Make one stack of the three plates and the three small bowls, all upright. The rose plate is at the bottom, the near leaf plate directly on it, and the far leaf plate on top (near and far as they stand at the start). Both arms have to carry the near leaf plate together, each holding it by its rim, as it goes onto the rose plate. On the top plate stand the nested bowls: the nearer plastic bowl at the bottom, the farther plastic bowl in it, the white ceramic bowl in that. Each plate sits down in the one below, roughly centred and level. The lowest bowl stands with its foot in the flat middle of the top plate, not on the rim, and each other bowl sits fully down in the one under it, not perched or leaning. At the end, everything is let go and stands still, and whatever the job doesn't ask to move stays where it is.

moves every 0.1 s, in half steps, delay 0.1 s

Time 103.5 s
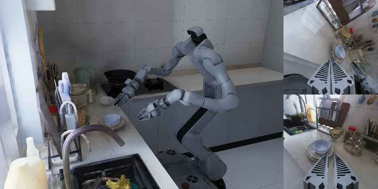C520 R451683688443556440422484560024e563650796 L490683630423558527460424552000e638640600 E500530

R486514628501508496500
R484514627501508496506
R486514628501508496506
R484512627499508496505
R484512627499508496500
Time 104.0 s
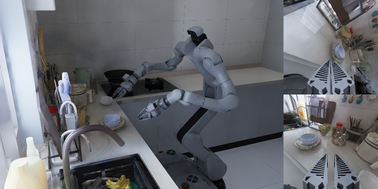C520 R444683721439557445427484566029e574642808 L490683630423558527460424552000e638640600 E500530

R481512629499508497505
R480514628501508498500
R481528610501508498500
R484536589501506498500e510508495
R487528559e505510491
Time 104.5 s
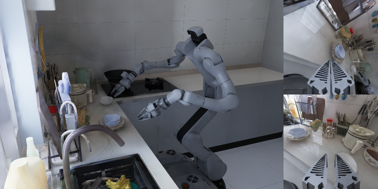C520 R439688752436558450431486571033e580638812 L490683630423558527460424552000e638640600 E500530

R487514534497504501500
R491502514
hold
R499494497
R499494497
